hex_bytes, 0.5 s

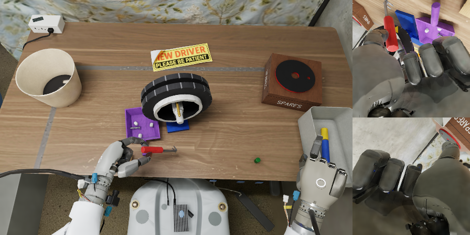R 392 628 178, 53 52 67, -23 85 -48, 59, tips -44 -140 236, -41 -213 236, -9 -152 134, 12 -153 130, 32 -156 123. L -88 675 194, 76 59 26, -47 23 85, 16, tips -50 156 225, -52 184 227, -23 155 128, -2 156 126, 18 165 120. Camera 823, 0 91 41, 100 0 0

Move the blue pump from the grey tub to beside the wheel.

9E07819DF6878FAA777D581F7C67FC81C85380080080080080080080080080080069A6C8A647D2A00A1FFFF800800800800800800800800800800800800800800800
